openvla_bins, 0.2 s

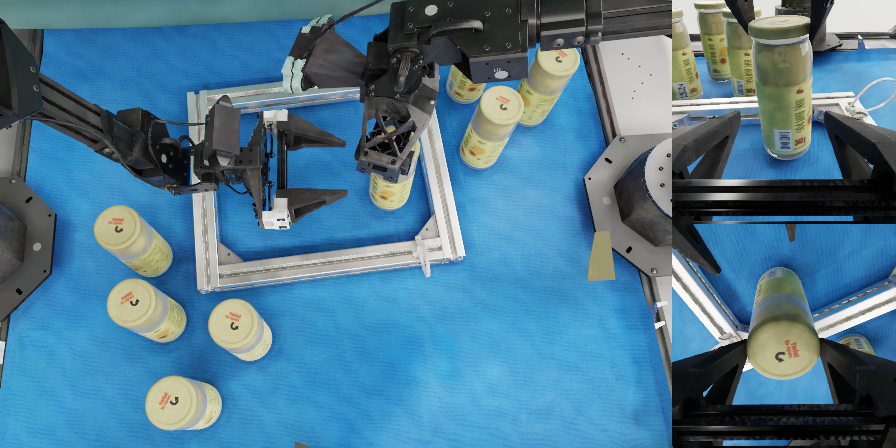R 70 -97 699, 2 33 94, 34 -89 30, 54. L -1 -72 754, 100 -3 1, 3 94 -33, 63. Camera 784, -1 -32 -95

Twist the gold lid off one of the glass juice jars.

128 129 131 128 128 128 165 129 129 130 128 128 128 255
